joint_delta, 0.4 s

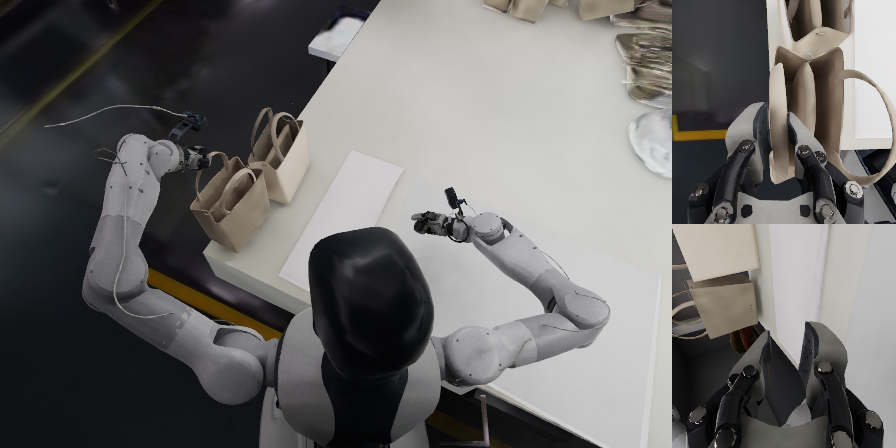R joints 2 -12 -24 -100 67 7 31, 474 -236 161, 49 71 -51, -26 -44 -86, 25. L joints 136 38 -125 -68 -29 -30 -46, 586 390 374, 55 -31 -77, -49 -87 0, 15. Camera -144 36 1285, 48 -1 -88, -4 -100 -1

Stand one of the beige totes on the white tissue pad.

R501501501499499499500501 L499499498501498499501485
